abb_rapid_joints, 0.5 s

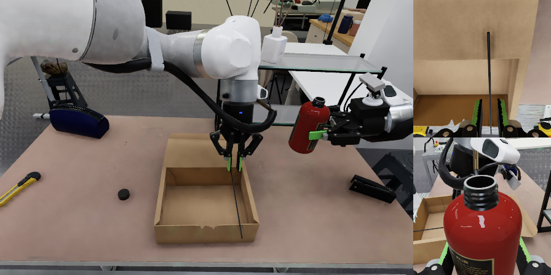R joints 38 -24 -49 -147 64 107 -125, 422 -262 220, 9 97 -23, 100 -9 -1, 70. L joints -45 22 -2 -90 -16 96 -42, 360 -72 134, -38 -1 -93, 3 -100 0, 21. Camera -54 20 554, 78 -3 -62, 0 -100 4
T_ROB_R: MoveAbsJ [38.2,-23.6,-49.3,-146.8,63.5,107.3,-125.3], vmax, fine, tool0;
T_ROB_R: g_MoveTo 69.9;
T_ROB_L: MoveAbsJ [-44.6,21.6,-2.1,-89.6,-15.7,96.5,-41.9], vmax, fine, tool0;
T_ROB_L: g_MoveTo 20.7;

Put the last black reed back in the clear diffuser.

T_ROB_R: g_MoveTo 29.5;
T_ROB_L: MoveAbsJ [-47.0,16.5,-4.1,-103.1,-16.8,105.7,-43.6], vmax, fine, tool0;
T_ROB_L: g_MoveTo 19.9;
